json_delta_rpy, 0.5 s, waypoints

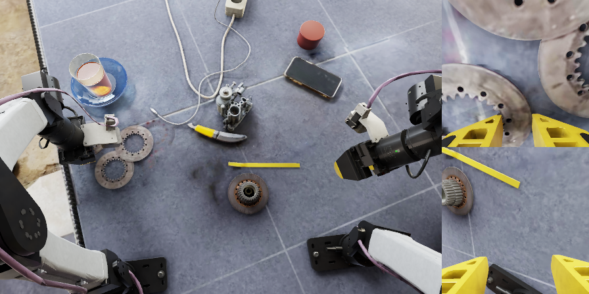R 170 -246 111, 0 47 -89, 25 -86 -45, 49. L 303 335 12, 0 0 -100, -99 -17 0, 22. Camera 59 34 694, 30 -4 -95, -12 -99 0

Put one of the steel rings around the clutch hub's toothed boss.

{"right": {"position": {"x": 0.1, "y": 0.0, "z": 0.0}, "grip": 0.51}, "left": {"position": {"x": -8.6, "y": -21.1, "z": 64.8}, "rotation": {"roll": -0.4, "pitch": 0.2, "yaw": 0.9}, "grip": 0.18}}
